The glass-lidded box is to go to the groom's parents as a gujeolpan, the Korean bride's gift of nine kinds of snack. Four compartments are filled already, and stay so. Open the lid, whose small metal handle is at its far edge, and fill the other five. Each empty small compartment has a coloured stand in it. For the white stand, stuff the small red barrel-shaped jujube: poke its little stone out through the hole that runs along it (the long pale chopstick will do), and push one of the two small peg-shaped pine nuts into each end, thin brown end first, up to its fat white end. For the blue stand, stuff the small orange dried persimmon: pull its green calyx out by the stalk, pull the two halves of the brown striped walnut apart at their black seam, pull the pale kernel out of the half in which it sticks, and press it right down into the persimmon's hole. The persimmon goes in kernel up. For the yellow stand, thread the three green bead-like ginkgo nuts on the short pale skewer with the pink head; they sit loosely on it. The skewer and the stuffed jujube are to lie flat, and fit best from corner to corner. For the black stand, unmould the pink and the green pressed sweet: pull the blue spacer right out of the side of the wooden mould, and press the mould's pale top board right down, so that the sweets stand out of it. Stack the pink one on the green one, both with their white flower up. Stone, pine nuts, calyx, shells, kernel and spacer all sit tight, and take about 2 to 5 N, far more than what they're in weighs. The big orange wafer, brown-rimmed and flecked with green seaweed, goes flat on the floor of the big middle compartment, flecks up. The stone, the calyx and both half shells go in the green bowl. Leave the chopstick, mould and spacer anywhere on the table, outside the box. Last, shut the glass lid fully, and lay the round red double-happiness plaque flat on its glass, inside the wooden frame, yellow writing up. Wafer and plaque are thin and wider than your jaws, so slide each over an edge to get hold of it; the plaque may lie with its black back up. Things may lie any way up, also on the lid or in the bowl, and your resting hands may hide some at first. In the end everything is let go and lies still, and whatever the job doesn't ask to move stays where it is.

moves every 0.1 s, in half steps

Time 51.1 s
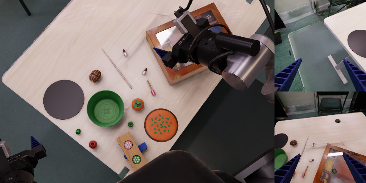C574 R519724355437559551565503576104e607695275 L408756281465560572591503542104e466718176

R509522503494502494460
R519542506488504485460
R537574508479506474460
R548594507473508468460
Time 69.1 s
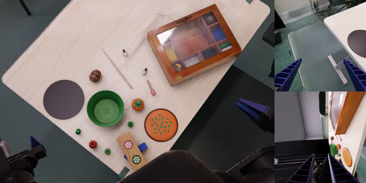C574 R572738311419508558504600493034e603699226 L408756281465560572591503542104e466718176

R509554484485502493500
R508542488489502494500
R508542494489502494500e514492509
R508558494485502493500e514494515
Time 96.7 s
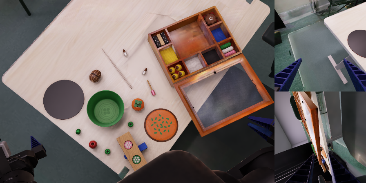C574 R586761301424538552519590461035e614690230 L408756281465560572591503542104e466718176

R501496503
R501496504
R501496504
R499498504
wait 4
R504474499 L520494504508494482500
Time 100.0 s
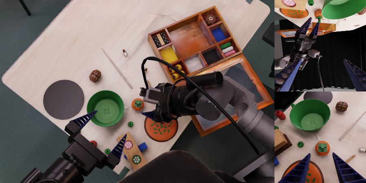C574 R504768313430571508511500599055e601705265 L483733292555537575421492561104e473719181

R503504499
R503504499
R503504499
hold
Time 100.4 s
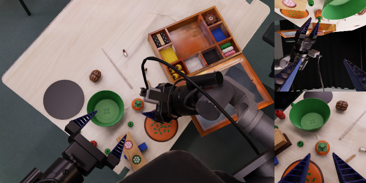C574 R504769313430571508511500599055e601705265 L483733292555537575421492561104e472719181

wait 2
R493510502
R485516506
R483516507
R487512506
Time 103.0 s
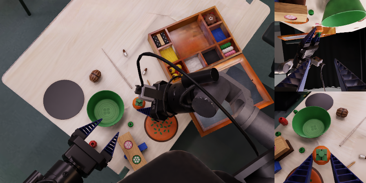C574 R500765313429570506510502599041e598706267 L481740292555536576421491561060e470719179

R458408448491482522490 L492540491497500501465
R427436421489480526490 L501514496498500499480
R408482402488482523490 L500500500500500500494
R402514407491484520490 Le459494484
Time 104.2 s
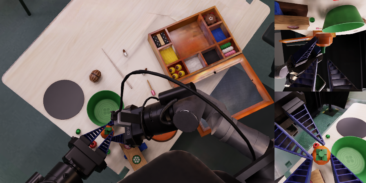C574 R476757288416552485490513599041e590711265 L480745290555537575421492561025e460717174

R498498499
hold
hold
hold
L499512504499500502500
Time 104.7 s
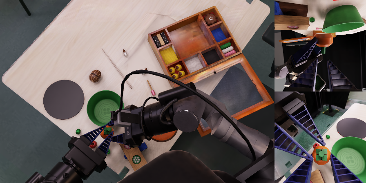C574 R475757288416552485490513599041e590711265 L480745291555537575421491561025e459717174

L498524506498500506500
L497530503
L497526501e475496498
L498516499500500500475e476494496
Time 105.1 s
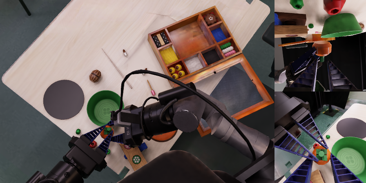C574 R475757288416552485490513599041e590711265 L480749291554538575421490561025e458717174

L499508497499502502475
L500500500500500500488
L501500498500500500492
L501500498500500500492
L501500498500500500492
L502492501
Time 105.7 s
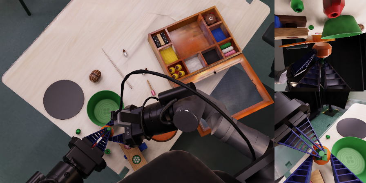C574 R475757288416552485490513599041e590711265 L480750291554539575422490561010e456717174

L506484502
L508476503
L508476503e482496496
L509472503e478494497
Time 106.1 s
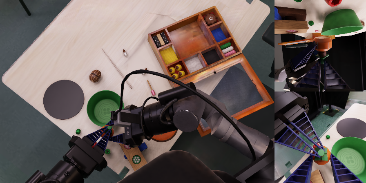C574 R475757288416552485490513599041e590711265 L481746291553539575421491561009e455716173

L511464506
L506472506
L503490503
hold
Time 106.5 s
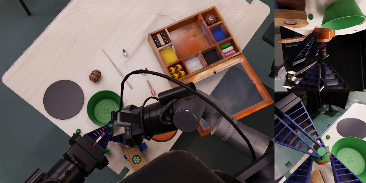C574 R475757288416552485490513599041e590711265 L481742292554539575422490561009e453716174

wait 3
R528496499503502499490 L491520520488502504492
R557492500503502497490 L482540541478504510492
R595494512506504489490 L470558570468502519492
R619492522509506486490 L465580585458496526492
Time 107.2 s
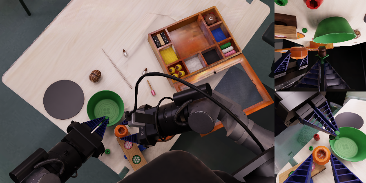C574 R486757289418555487492511599041e598707262 L478751299551554567423494563009e448716185

R615508553511510480490 L478570566473496518492
R595520582512512477490 L492566537486498510492
R536536609514512477490 L494560511492498504492e491494520
R488550618513512481490 L503538505e489494509
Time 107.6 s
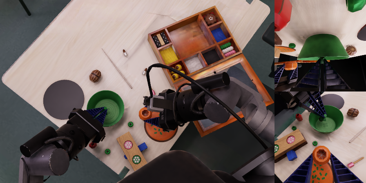C574 R504763307428569500502502600041e604702266 L475765309544567560422495562009e446714200

R463550587508508490490 L498524499499500502514
R468554553503504492490 L500508500500500500510
R482546522 L499498502500500500507
R493536508
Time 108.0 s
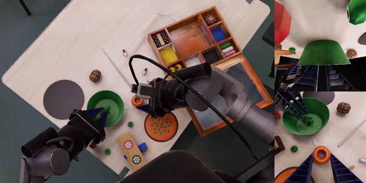C574 R499772317431573504505499600041e595706272 L475767309544568559422495562019e445714200

R500520500500500500514 Le485494499
R498506499500500500510 Le485494499
R497498501499500502509
hold
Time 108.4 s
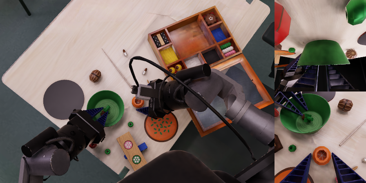C574 R499774317431572504505500600051e594707272 L474767309543568559422495562019e443714200

hold
hold
hold
hold
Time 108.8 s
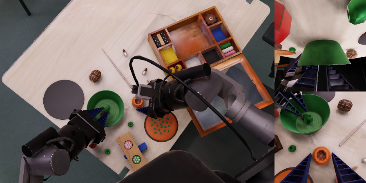C574 R499774317431572504505500600051e595706272 L475767309544568559422496562019e443713200

hold
hold
R506476500 L500492500
R513450500498502499500 L500486500
R507444517482520498500 L500478500
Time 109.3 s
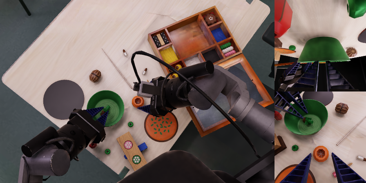C574 R500768317432573504509503600051e596705273 L475765309544568559422496562019e443713200

R500450532466536495500 L498472499
R486460542460544493500 L493466502501500503500
R481470540458548493500 L488466504503500503500
R475480536459550491500 L473472510507502511500
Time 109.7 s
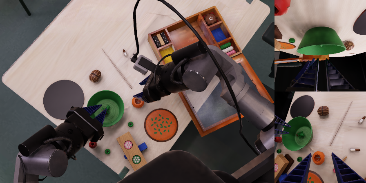C574 R498761325437578503541531586051e589705281 L473759309542568560422493562019e441712199

R474484535461550489500 L461480515511504516500
R468488532464550488500 L454480518513504519500
R465490530465552486500 L451478522513502519500
R460494525466554487500 L448476523514502521500
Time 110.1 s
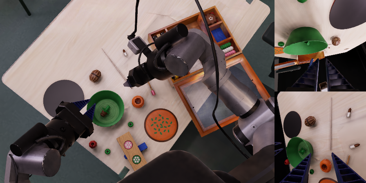C574 R492759331446584504573545552051e575705288 L464755313535567565426477563019e437710200

R456498524469556486500 L449476521514504521500
R454504518471556484500 L449476519512504521500
R451506515474556483500 L449476519512502521500
R448512512476558484500 L454478518510502520500
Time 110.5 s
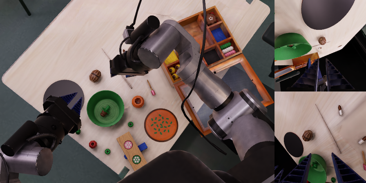C574 R483760336458591507591542507051e559704292 L454750317527566570432461562019e433708200

R445514513480560483500 L459478516509502518500
R442518510484560484500 L464480513508502515500
R439520507488560485500 L469484511508502513500
R446522503492552487500 L476488509507502511500
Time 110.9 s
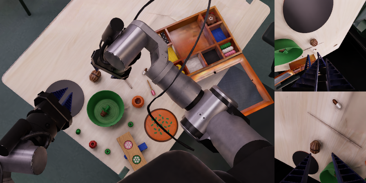C574 R471764338472595513587530462051e543700293 L448747319521564574438451561019e431706201

R453522501495542490500e444466509 L481490506504500508500
R475514500497522495500e475478513 L488494504
R496506501 L495498503
R504502501
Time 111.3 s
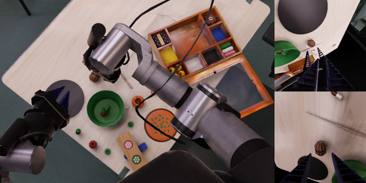C574 R467766338477596514582527450051e537697294 L446745320520564574439449560019e430706201

hold
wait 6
R497512503
R496522507
R494522506
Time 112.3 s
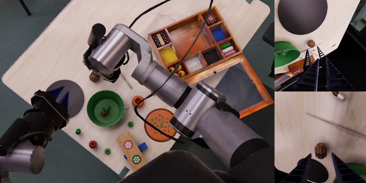C574 R466768340477596515582527450051e536696294 L446746320519564574439449560019e430706201

R494518504
R495514503e500486513
R497512501e503488516
R503512505
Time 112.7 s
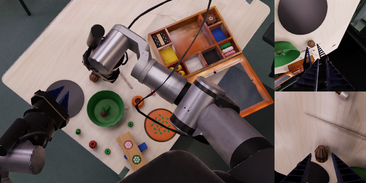C574 R466771340477596514582527450051e535694296 L446746320519564574439449560019e430706201

R497512501
R497512501
R497510501
R498506499500498500460
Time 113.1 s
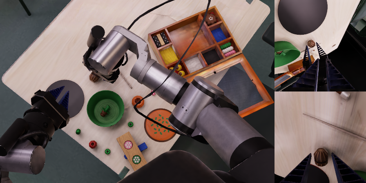C574 R465773341477596515582527450044e535694296 L446746320519564574439449560019e430706201

R496500499500498500460e502494507
R498500499500500500463e502494507
R503500503500500500467
R500500500500500500467
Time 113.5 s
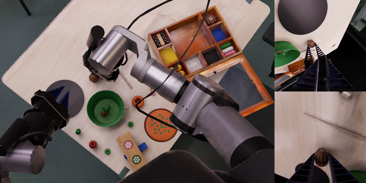C574 R465773341477596514582527450034e535693296 L446746320519564574439449560019e430706201

R500500500500500500467
hold
hold
hold
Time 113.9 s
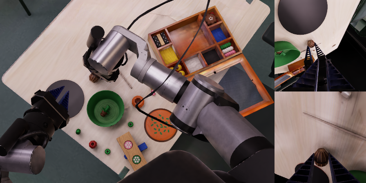C574 R465773340477596514582527450034e535693296 L446746320519564574439449560019e430706201

hold
hold
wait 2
R500472500 L517500518500500500528
R501444498 L534502537500500500528
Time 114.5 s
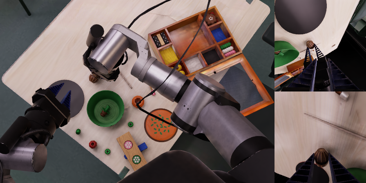C574 R466770340478596514582526450034e535692297 L448746323519564575439448560036e431706203

R492428493496506499490 L541502537500502500517
R487432487492514497490 L528504524
R482438490492514497490 L519504519
R484452491494512498490 L518504516
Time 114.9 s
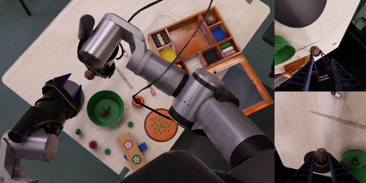C574 R464757339481598511578522441034e534689299 L453746328519564575439448560046e435707208

R490470492496508499490e496480513 L511502510
R494476494496506499490e499482515 L506502502
R498476499499504497490
R495478496499506497490
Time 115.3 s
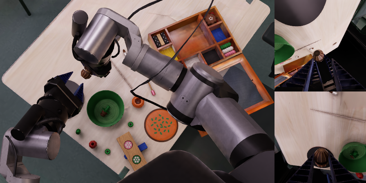C574 R463752337482598510576520438034e533686301 L454746329519564575439448560046e435707210

R495482496
R495484496498502499490
R497486497498504499490
R495488496
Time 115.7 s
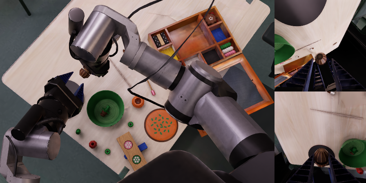C574 R462749337484598509573518435034e532684302 L454746329519564575439448560046e435707210

R495488496498502499490e501484511
R497488497498504499490e502482513
R503494503
hold
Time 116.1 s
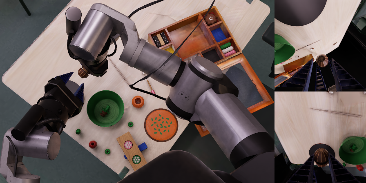C574 R462747336484598509572518433034e532682303 L454746329519564574439448560046e435707210

hold
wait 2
L509500511
L518502523503500499500
L524500529
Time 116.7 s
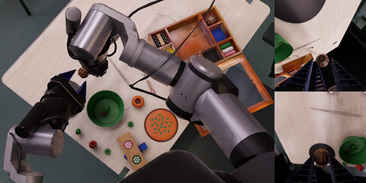C574 R461747336484598509572518433034e532682303 L457747332520563575439448560046e437707212

L521502526
L513498517500500500460
L504498506500500500460
L497500501500500500466
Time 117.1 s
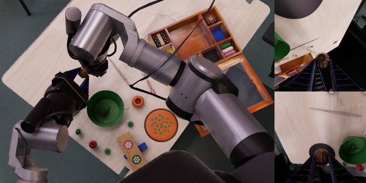C574 R461747336484598509572518433034e532682303 L459747334520563575439448560035e439707214

L497500501500500500467
L497500501500500500467
L492498493
L487498487
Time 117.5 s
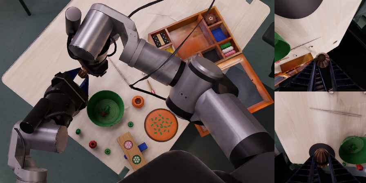C574 R461747336484598509572518433034e532682303 L458746333520563575439448560035e438707213

L482500484
L482500484
L483500482
L483500482
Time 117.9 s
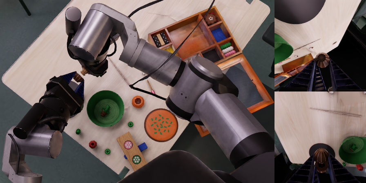C574 R461747336484598509572518433034e532682303 L455746330520563575439448560035e436707210

L487500487
L489500488
L491500489
L489500488
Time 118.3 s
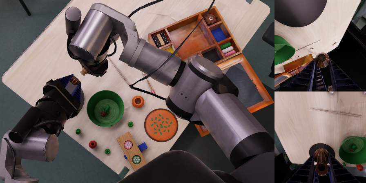C574 R461747336484598509572518433034e532682303 L453746328520563575439448560034e435707208

L491498489
L489500488
L489500490
L492500493
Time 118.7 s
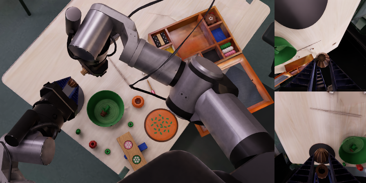C574 R461747336484598509572518433034e532682303 L451746326520563575439448560034e434707206

L497500497
hold
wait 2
R503500499498498499490 L519510487493498489490
R505498497498496499490 L538520475485496480490
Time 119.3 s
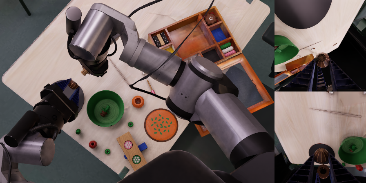C574 R462747336485598508573517434034e532682303 L453748324522565573436453561034e434707206

R507496498497494501490 L569536457477494469490
R507496498497494501490 L590544445469494460490
R511498497496494499490 L593546442464494461490
R511496497496492499490 L587544447467492466490
